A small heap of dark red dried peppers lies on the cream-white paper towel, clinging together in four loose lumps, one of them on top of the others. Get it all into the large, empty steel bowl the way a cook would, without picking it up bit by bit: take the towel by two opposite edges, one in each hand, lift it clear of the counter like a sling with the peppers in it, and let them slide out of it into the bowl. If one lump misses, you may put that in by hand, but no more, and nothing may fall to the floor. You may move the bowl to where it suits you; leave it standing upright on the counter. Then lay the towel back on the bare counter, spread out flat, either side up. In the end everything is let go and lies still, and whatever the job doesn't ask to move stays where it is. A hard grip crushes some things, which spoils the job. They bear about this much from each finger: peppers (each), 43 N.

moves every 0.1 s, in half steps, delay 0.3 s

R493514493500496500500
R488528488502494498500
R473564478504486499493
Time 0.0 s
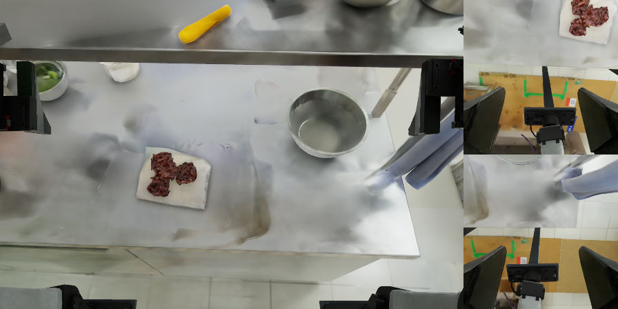C561 R581606319501588548600501495087 L410609324502589546600497500087

R458582473513476496493
R446612486521466493487
R441630505529458492491
R438642537533454493486
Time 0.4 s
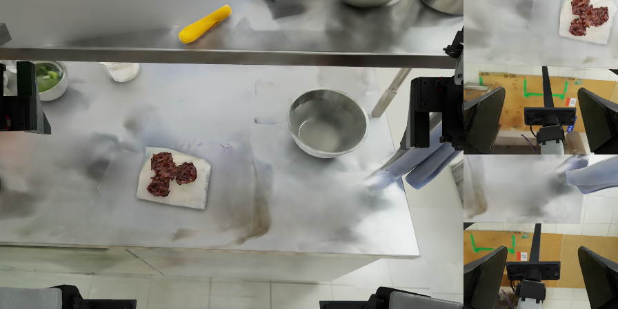C561 R579616315499590543600502497083 L410609324502589546600497500087

R438642565537450494491
R432628601539448496485
R429618625541444496490
R422596656539442496484
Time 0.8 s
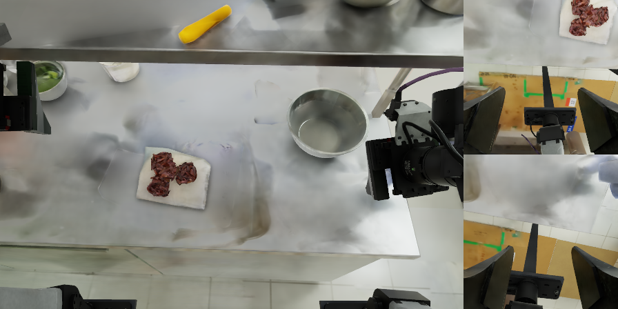C561 R570642309493589544599500517067 L410609324502589546600497500087

R419586672537440497489
R416556692533440497485
R415530704531440497490
R420494706531446499489
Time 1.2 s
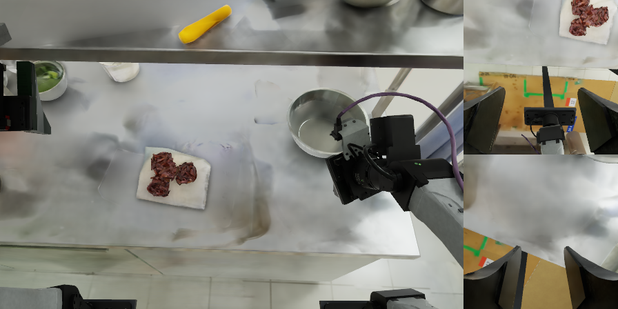C561 R560667322483587546591496542048 L410609324502589546600497500087

R429484688526454500494
R450492628516466500500
R464506579506476499500
R475510531500484500500
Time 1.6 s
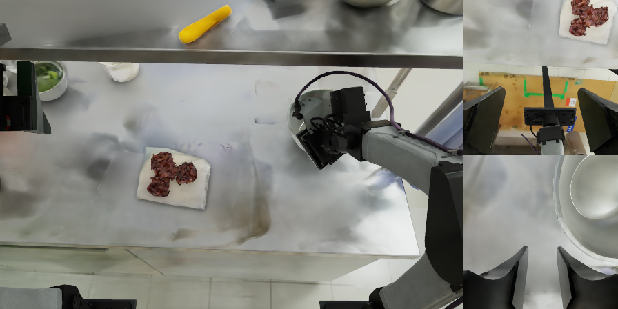C561 R549677350473585546577490563033 L410609324502589546600497500087

R480506511498488500500
R484502500498490502500
R484500500498490502500
R486500500498492502500
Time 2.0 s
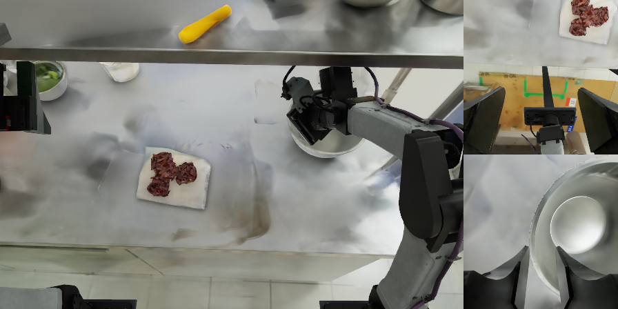C561 R545677364470582548571486569031 L410609324502589546600497500087

R486502500498492502500
R488502498498494502500
R490504497
R497504495
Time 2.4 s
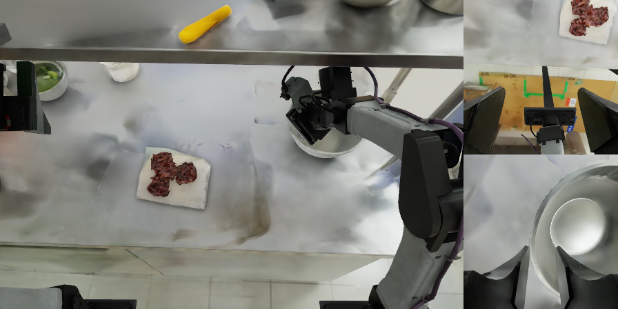C561 R545677364469582548570486570031 L410609324502589546600497500087

hold
hold
hold
hold
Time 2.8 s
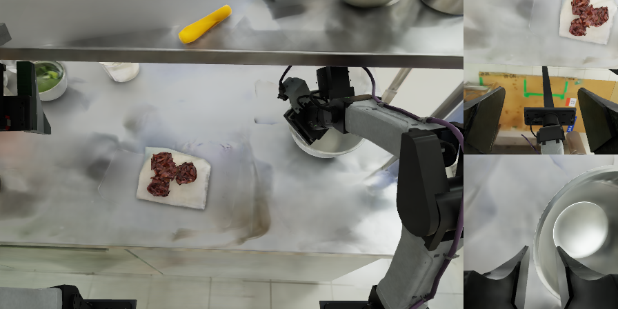C561 R543677364467582546568487572031 L410609324502589546600497500087

R500514498
R501528496
R501554496
R501576496
R501578496
R500566500
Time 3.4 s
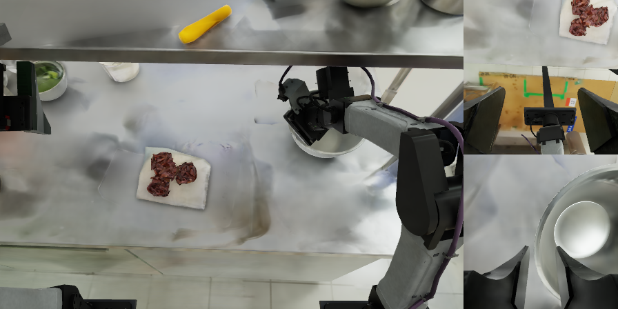C561 R543679364467583546568487572031 L410609324502589546600497500087

R499534508508500501483
R499512510510500501483
R499504508508500501490
R500506502
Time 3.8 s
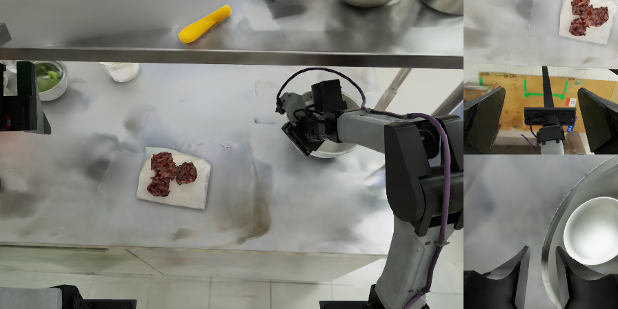C561 R544690362467584543568490573028 L410609324502589546600497500087

R500506498
R500506498
R500506498502500500485
R500502500502500500485
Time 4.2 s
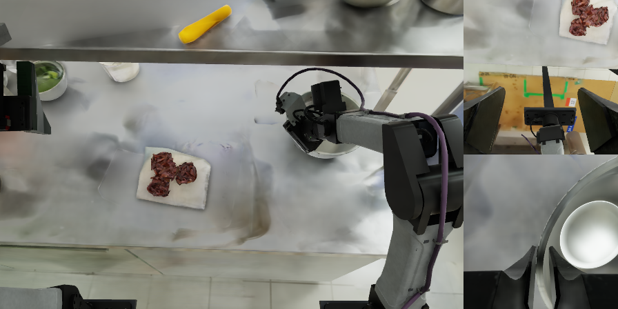C561 R543690364467583545568488572015 L410609324502589546600497500087

R500502498500500500495
R501506492
R501506490
R501506490
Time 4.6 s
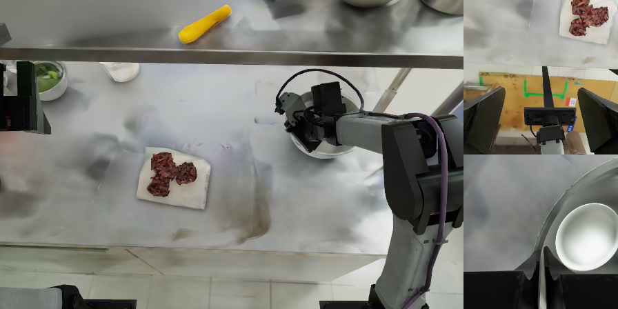C561 R543690365467582547567486573003 L410609324502589546600497500087

R501506490
R501506490
R497506481
R492506472
R478504446
R463500424495502503498
R447500395491504503498
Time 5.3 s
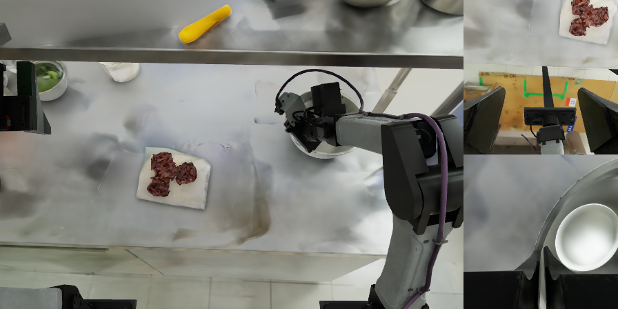C561 R543691365467582548567485573003 L410609324502589546600497500087

R436498385491504503498
R437498383491506503498
R439498384491508505498
R442498386493512505498
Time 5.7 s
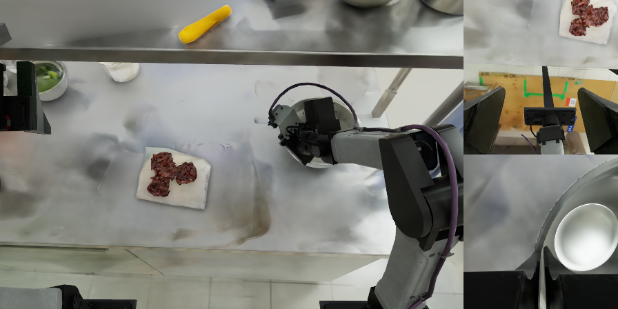C561 R538691354467581549565482574003 L410609324502589546600497500087

R444496388493512505498
R444496388493514505498
R446496391493514505498
R450496399495514505498
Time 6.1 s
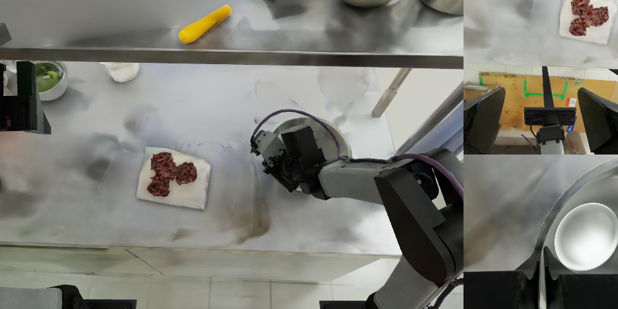C561 R527691335466581547563483576003 L410609324502589546600497500087

R455496408495514505498
R469496435495516505498
R479496454495514505498
R491494476495514505498
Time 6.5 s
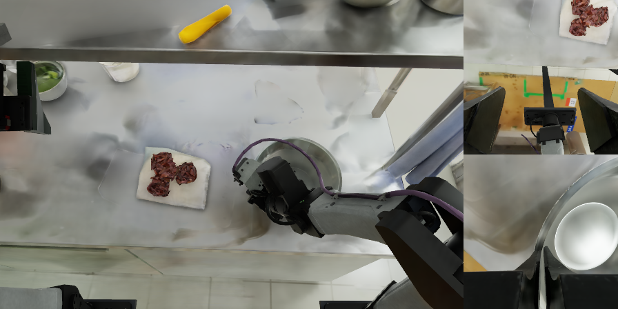C561 R517691318466582546563483576003 L410609324502589546600497500087

R496494483493512505498
R498494488493510505498
R500494488493510507498
R500494490493510507498
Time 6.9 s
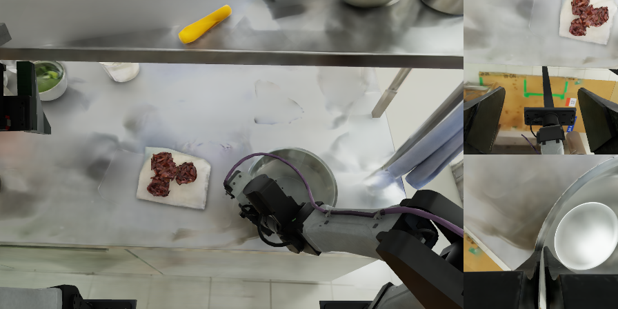C561 R514691312467582548564482575003 L410609324502589546600497500087

R500494490493508505498
R500496490493508505498
R500500490495504503498
R497500493
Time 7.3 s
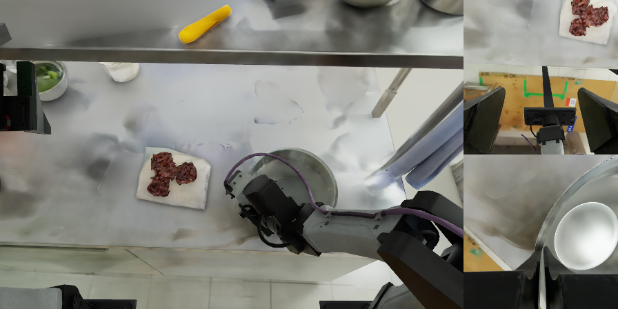C561 R514691312468581548565483574003 L410609324502589546600497500087

R499502494
R499504494
R499504494
R499504494
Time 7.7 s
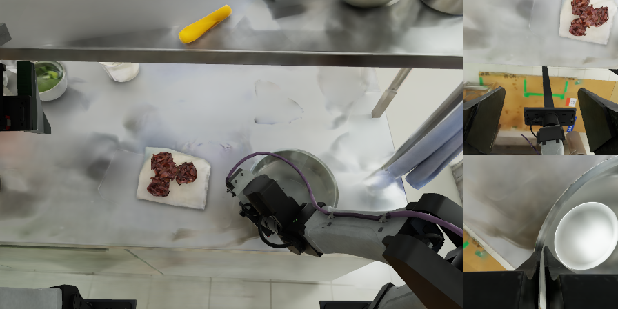C561 R514690311467581548568484572003 L410609324502589546600497500087

R499502496
R499502496
R499502496
R499502496
R499502496
hold
R500502498498500502514 L503512496
R500502498498500502514 L503522492
R501498506502498498525 L508554485503502496494
R496486528515498496515 L515570478507504495494
R495474534517498496509 L523590481511506492488
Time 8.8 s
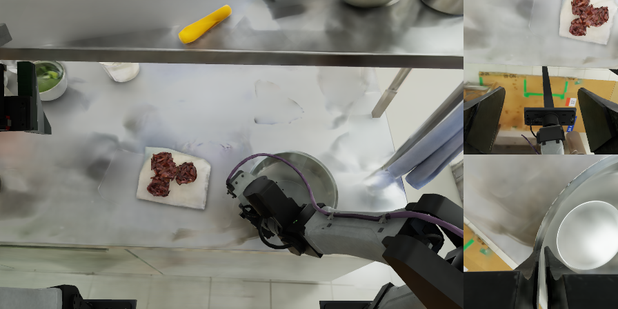C561 R514691308467583544569489572010 L410610324502589545600497500087

R495464534517498496500 L529600496518508491491
R489434535516500498500 L533612521520508487486
R484406538518502501500 L536614540520510485490
R457396554521520509500 L541608565523512483485
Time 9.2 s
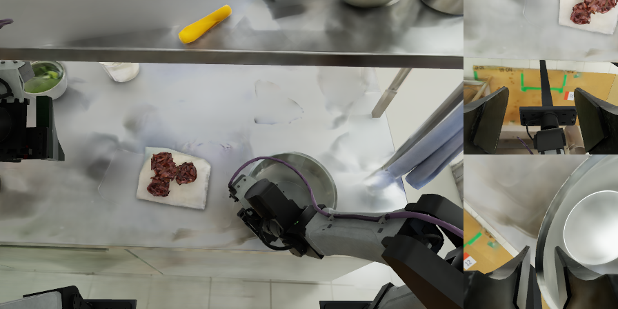C561 R514693306467585541569493572029 L412626318505591540600495500076

R440406562522538515500 L542604581525510482490
R427446570521558521500 L542600597525510482485
R422476577518572525500 L543602606523508479490
R422506589520580529500 L542600613523508479486
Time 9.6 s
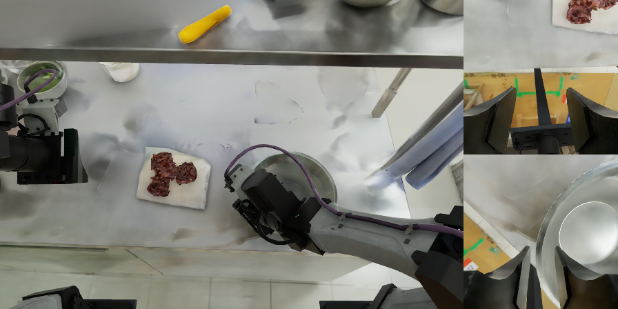C561 R509682309464582545571493570029 L416647319512590541599489495057

R413506604527586536500 L541594615523508479491
R407502617534590542500 L539594615525508482489
R405500623538590546500 L538596611523508481493
R417508623538588546500 L533592590521506483494
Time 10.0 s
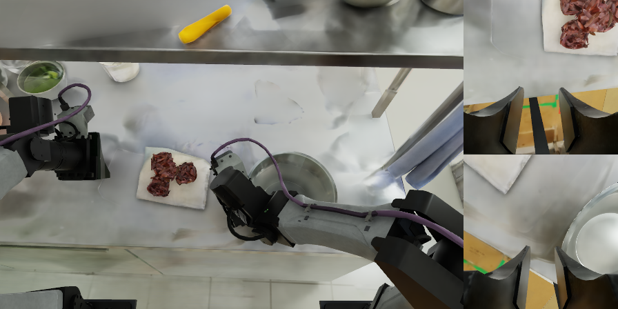C561 R498683315473579556589498546029 L421667331520588544598482491039

R431518619536586544500 L529586575519504485500
R454518602531570535500 L524556554518504489500
R471512587528556529500 L523538538516504490500
R489496561524536518500 L521516523513504492500
